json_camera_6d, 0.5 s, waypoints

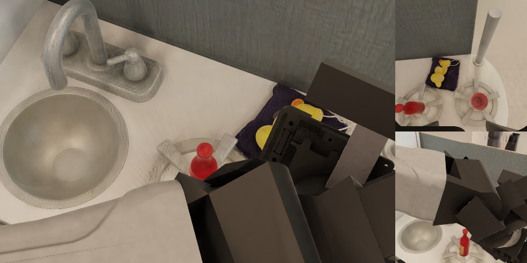R 102 74 503, 32 -23 92, 88 43 -20, 69. Camera 655, 0 -43 -90
{"arm": {"position": [0.102, 0.074, 0.503], "rotation": [0.353, -0.873, -0.337, 0.879, 0.433, -0.200], "gripper": 0.069}}

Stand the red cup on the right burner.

{"arm": {"position": [0.096, 0.074, 0.501], "rotation": [0.339, -0.885, -0.318, 0.893, 0.409, -0.187], "gripper": 0.070}}
